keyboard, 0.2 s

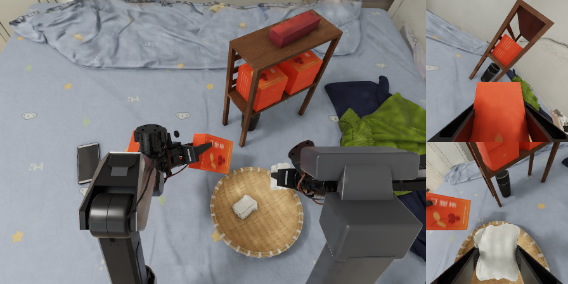R 202 667 317, -32 81 48, 95 30 12, 42. L -17 664 409, 70 39 60, 68 -60 -41, 49. Camera 876, 2 85 53, 100 -2 0

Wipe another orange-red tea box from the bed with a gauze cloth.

R> a1 r6 w1 i1 e2 j2 x42 L> d21 r2 w3 i1 e2 l3 x43
